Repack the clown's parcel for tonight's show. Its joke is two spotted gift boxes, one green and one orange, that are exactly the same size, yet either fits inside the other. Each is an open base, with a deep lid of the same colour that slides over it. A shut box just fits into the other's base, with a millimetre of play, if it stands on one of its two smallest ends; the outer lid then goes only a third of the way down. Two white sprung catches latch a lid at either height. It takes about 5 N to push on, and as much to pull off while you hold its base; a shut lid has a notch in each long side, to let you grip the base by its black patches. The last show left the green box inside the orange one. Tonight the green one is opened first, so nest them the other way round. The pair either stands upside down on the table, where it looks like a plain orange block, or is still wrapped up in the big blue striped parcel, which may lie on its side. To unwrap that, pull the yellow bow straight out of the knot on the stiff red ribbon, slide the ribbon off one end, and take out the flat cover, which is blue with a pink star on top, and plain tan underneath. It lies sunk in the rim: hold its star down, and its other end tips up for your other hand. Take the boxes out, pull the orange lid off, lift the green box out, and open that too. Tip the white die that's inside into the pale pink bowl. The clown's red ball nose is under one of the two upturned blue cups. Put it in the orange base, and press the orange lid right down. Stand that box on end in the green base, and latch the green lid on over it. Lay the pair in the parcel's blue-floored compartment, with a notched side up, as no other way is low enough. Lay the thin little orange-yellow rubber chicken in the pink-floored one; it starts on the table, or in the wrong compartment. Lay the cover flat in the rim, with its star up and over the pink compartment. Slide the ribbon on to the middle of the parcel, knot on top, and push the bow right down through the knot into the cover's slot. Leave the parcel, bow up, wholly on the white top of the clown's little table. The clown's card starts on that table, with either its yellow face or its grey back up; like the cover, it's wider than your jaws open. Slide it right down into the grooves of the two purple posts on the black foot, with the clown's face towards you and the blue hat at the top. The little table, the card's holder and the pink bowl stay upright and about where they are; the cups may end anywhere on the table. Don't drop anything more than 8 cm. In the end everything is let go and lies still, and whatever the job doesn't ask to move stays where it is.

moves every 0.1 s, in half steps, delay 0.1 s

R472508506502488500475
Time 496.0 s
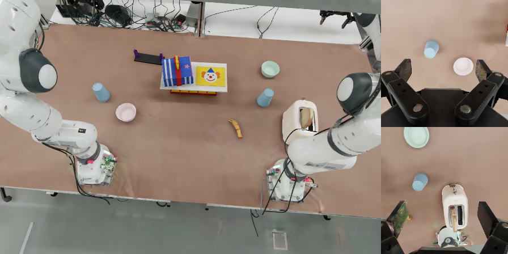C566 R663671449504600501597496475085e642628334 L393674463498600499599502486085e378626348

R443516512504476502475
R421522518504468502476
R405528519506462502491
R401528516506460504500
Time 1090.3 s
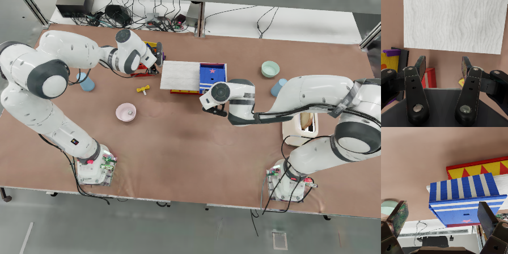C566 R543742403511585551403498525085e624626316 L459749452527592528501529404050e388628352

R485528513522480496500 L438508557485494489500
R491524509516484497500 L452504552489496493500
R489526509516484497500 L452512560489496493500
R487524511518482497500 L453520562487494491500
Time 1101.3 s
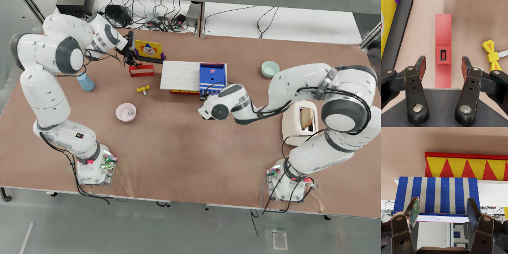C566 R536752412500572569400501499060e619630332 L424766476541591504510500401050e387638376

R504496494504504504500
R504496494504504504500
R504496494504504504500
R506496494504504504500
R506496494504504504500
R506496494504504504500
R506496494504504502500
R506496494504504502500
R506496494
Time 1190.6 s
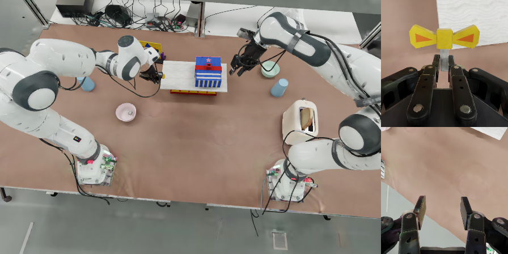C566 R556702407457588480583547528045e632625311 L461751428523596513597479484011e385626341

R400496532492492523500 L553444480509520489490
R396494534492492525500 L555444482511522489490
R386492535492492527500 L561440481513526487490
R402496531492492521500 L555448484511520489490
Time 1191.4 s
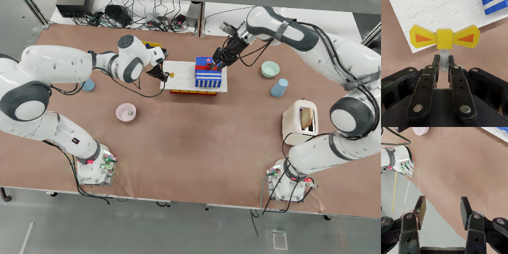C566 R532698411442577473570564532045e629627325 L473738423533593518588476459011e382625334

R428502528493496515500 L563444479515524489490
R454506524495498510500 L572438476519528487490
R467506519497498508500 L567442479517524487490
R475506514496500506500 L574438476519528487490
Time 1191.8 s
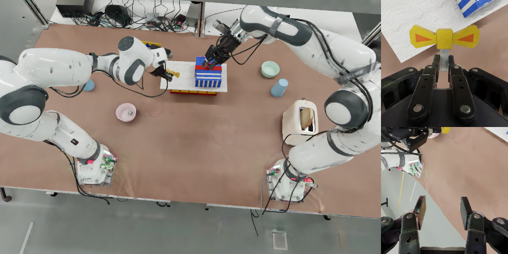C566 R525697413439573470566568533045e627628331 L481732420539589521581477446011e380625332

R477506514496500504500 L580436474523530486490
R477506514496500504500 L571444481519526489490
R477506512496500504500 L578442476521528488490
R477508512496500504500 L584440476525530488490
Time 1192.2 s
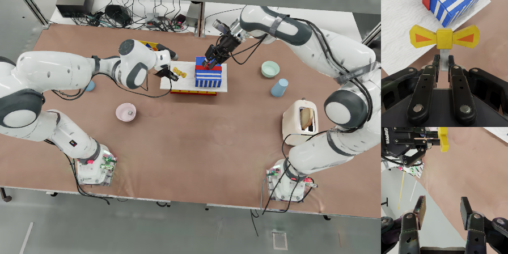C566 R524697413439573470565568533045e627628331 L489726417546585525571481432011e379625331

R477508512494500504500 L575448482519524489490
R477508512494500504500 L577450480521524490490
R477508512494500504500 L575454482519524491490
R477508512494500504500 L577456484519522491490
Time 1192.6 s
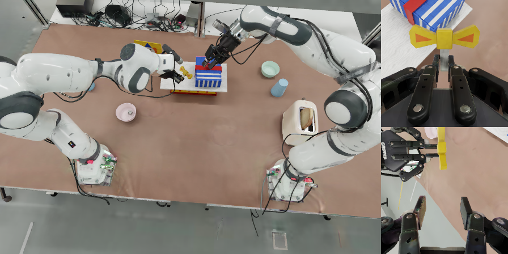C566 R524697413439573470565568533045e627628332 L497721413553580528560488421011e379625330

R477508512494500504500 L565466489513516491490
R479508512 L562472491512514493490
R485506509 L558476496510512493490
R493504509 L558480498510512493490
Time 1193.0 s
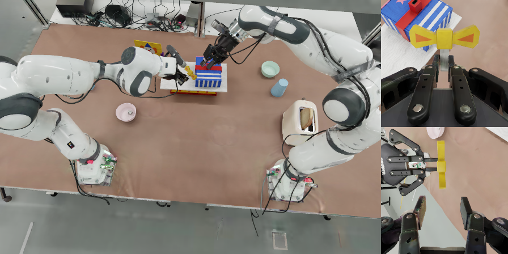C566 R522698414438572468564570532045e627629334 L502717410557576531553495415011e379625330

R498500504 L558482498508510493490
R502496502 L558486500506510494490
R504494498 L556488500504508494490
R504494498 L556488502504508494490
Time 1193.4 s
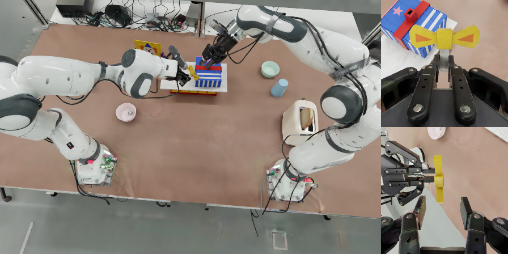C566 R521699415437571468564571531045e626629336 L505714409560574532548499412011e379625330

R504496498 L556488504504508494490
R504496498 L553490506502506496490
R506496498 L547494508
R506496498 L543496511
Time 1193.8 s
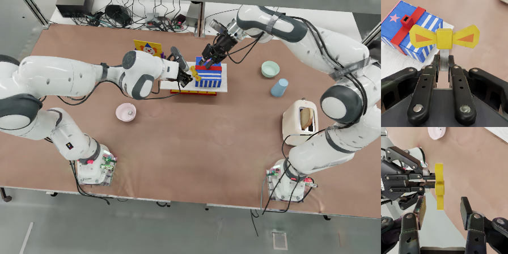C566 R521699415437571468563571531045e626629336 L507713407561572532545501411011e380625330

R506496498 L541496511
R504496496 L539496511
R504496496 L539496511
R504496496 L537498509
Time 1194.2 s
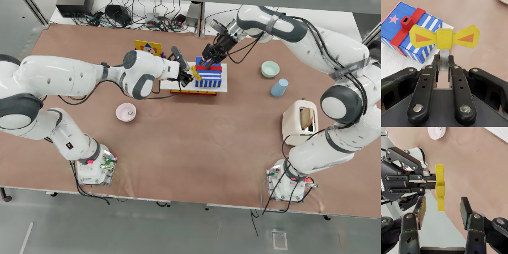C566 R521699415437571468563571531045e626629336 L508713408562572532545501410011e380625331

R506496498 L533498508
R506496498 L529496508
R506496498 L529496506
R504496496 L527494506
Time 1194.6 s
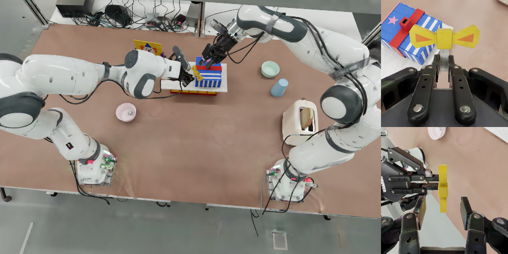C566 R521699415437571468563571531045e626629336 L509713408562572531544501410011e381625332

R504496496 L527496506
R504496496 L527496506
R504496496 L527496506
R506496496 L527496506
R506498496 L527496506
R504498496 L525496506
R504502496 L518498505
R504502496 L512500501
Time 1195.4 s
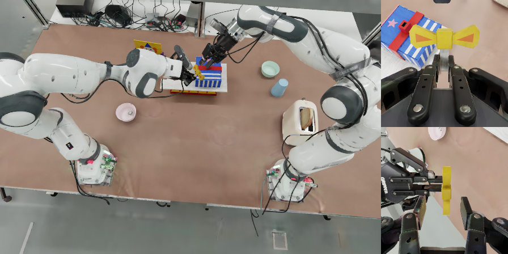C566 R521698415437571468563571532045e626629336 L511713409562572531544501410011e382625333

R504502496 L506500500
R504502496
R504502496
R504502496 L500498498
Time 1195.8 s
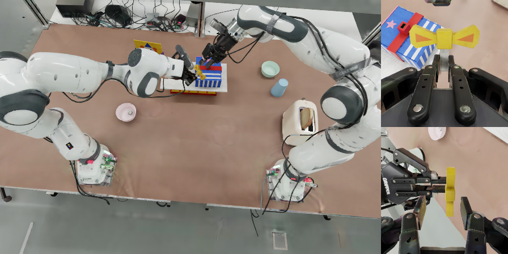C566 R521698415437571468563571532045e626629336 L512713409562572531544500410011e384625334

R504502496 L500498498
R504502496
R504504496
R495514492502502498500
R485524487506500498500
R479532486508500495500
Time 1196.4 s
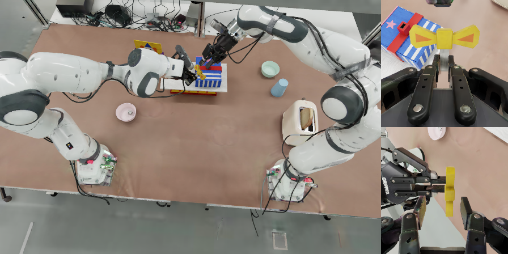C566 R521698415437571469564570532045e626629335 L512713409563572531544500410011e384625334

R477534484508500495500
R481530487508500495500
R489522493506498496500
R494518494506498496500
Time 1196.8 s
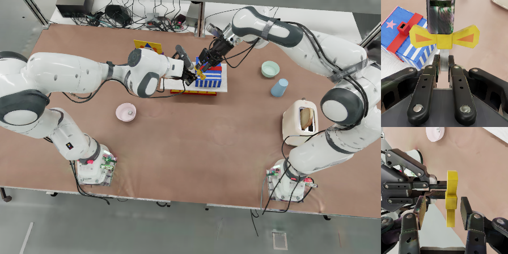C566 R517702412438572471564569533045e625629335 L512713409563572531544500410011e384625334

R496518496506498496500
R494520496506498496500
R492522495506498496500
R492522495506498496500
